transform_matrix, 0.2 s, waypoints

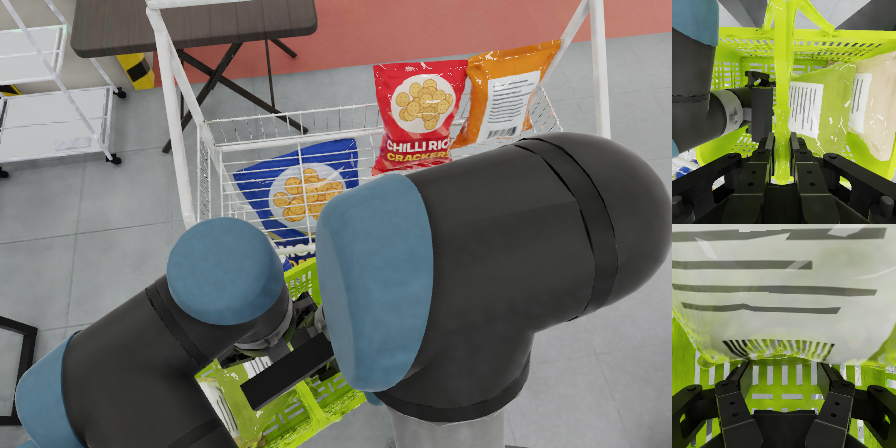R 282 41 776, -17 41 -90, 92 38 -1, 58. L 264 64 1076, 0 0 -100, -42 91 0, 11. Camera 152 1 1651, 42 -7 -91, -15 -99 1
right matrix: -0.341 0.924 -0.173 0.282 0.830 0.383 0.407 0.041 0.442 -0.005 -0.897 0.776; gripper: 0.058
left matrix: -0.907 -0.422 -0.001 0.264 -0.422 0.907 0.005 0.064 -0.001 0.005 -1.000 1.076; gripper: 0.011

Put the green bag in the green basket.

right matrix: -0.341 0.923 -0.177 0.283 0.821 0.384 0.421 0.043 0.457 -0.002 -0.889 0.776
left matrix: -0.907 -0.421 -0.002 0.264 -0.421 0.907 0.006 0.064 -0.001 0.006 -1.000 1.076; gripper: 0.000
